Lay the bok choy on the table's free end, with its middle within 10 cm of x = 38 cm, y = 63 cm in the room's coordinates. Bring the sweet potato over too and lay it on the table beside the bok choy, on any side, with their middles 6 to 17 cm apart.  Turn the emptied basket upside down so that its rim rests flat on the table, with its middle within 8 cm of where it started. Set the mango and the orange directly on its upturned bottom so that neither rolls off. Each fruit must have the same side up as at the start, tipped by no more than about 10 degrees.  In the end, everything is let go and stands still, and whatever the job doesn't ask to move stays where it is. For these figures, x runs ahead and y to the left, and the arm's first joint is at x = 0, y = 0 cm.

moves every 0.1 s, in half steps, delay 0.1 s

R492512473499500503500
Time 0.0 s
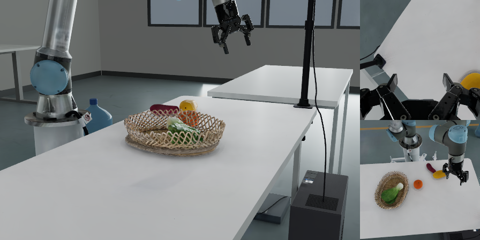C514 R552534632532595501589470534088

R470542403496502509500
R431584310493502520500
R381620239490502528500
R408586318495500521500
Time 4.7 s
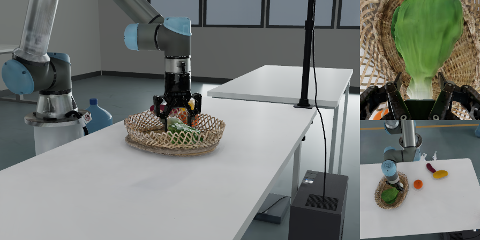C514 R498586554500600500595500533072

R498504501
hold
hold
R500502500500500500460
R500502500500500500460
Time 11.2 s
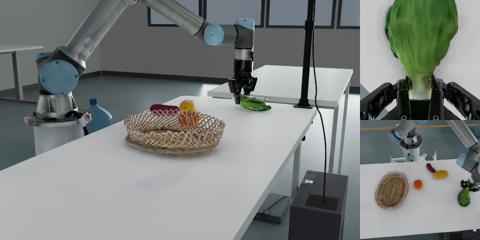C514 R561589670499600500583500556039

hold
hold
hold
R500500500499500498533
R500500500499500498533
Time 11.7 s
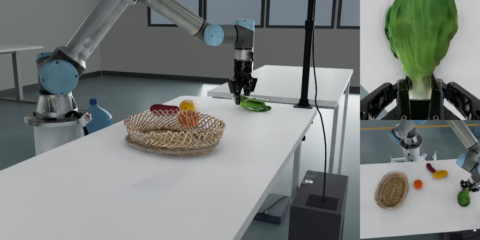C514 R561589670499600500583500556039

R500500500499500498533
R500496500500500500526
R500496500500500500513
hold
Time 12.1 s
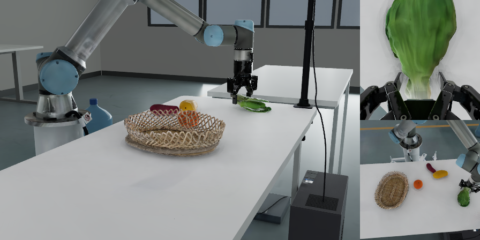C514 R561589670500600500583500555072

R503496501
R503496501
hold
hold
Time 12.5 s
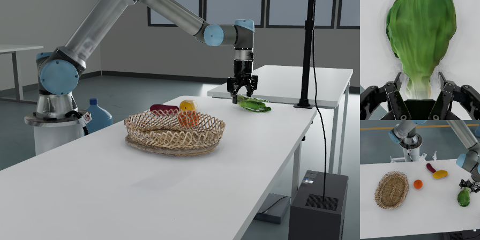C514 R561589670500600500583500555072

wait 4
R500474500
R498448501
R498426501
R498426501
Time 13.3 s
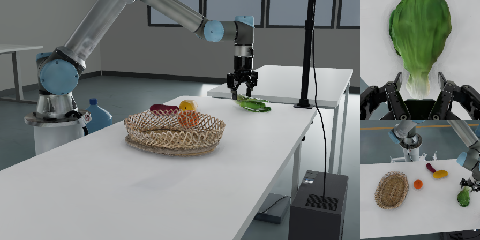C514 R561584670500600499583501556072

R500452500
R500478500
hold
hold
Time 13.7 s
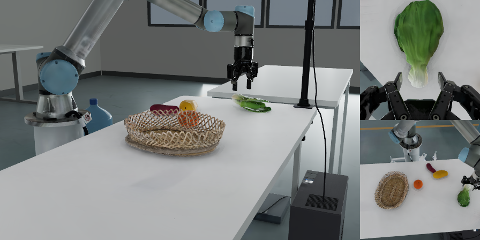C514 R561576670500600500583500556072

R496498497499498498500
R484496491499492498500
R464494481500482500500
R441490471500472500500
R423490460500464500500
R405490451500458500500
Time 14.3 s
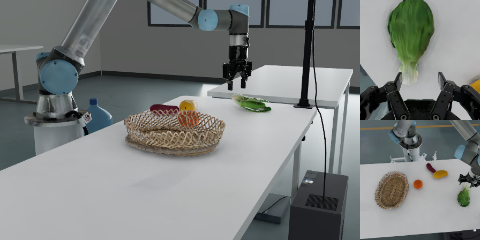C514 R553575666500600499576500565072

R392492443500452500500
R378494439500448500500
R370500436500444500500
R363506436500442500500
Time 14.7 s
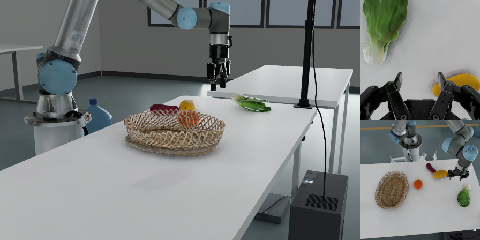C514 R533573656500600499552500585072

R358512436500442500500
R359516438500446500500
R366520441500450500500
R376522447500454500500
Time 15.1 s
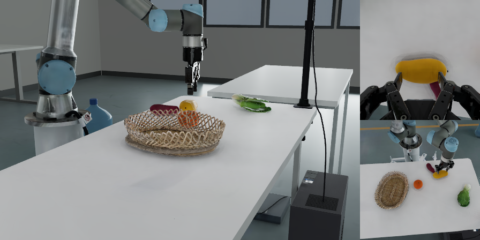C514 R508575644500600500519500598072

R389522455500458500500
R407522464501464502500
R430518472500474500500
R458512482500484500500
